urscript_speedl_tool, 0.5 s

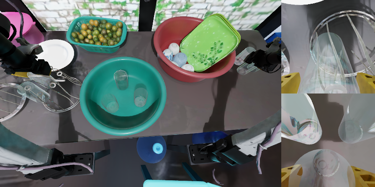R 637 481 399, 32 83 46, 83 0 -56, 54. L -412 422 261, -3 100 -3, 100 3 4, 67. Camera 570, 4 92 40, 100 -4 0

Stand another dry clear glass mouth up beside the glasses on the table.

speedl(in_tool([0.000, 0.000, 0.000, -0.01, 0.01, 0.00]), a=5) # right
rq_move(147) # right
speedl(in_tool([-0.003, -0.001, -0.001, 0.00, 0.00, 0.00]), a=5) # left
rq_move(75) # left
